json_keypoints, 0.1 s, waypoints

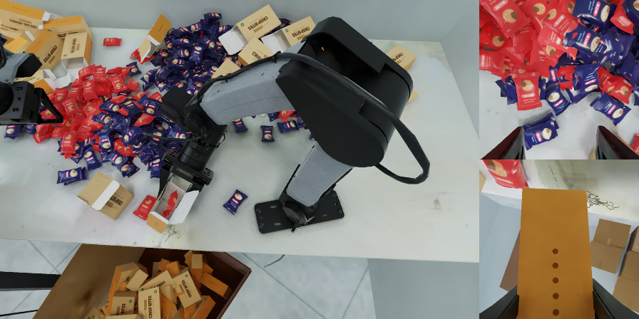R 54 -127 88, -61 62 -49, -53 -78 -33, 40. L 247 95 162, 22 -21 -95, -23 -96 16, 50. Camera -122 -235 599, 43 -8 -90, -18 -98 0
{"right": {"points": [127.4, -201.3, 147.4, 70.4, -103.1, 98.3, 38.3, -150.2, 78.4]}, "left": {"points": [221.1, 120.4, 276.1, 239.0, 61.4, 167.4, 255.2, 128.3, 156.2]}}

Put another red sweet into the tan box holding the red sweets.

{"right": {"points": [126.8, -201.2, 148.1, 70.1, -103.8, 97.7, 39.1, -149.3, 78.4]}, "left": {"points": [230.8, 124.3, 264.2, 248.4, 76.0, 150.2, 258.1, 145.1, 143.9]}}
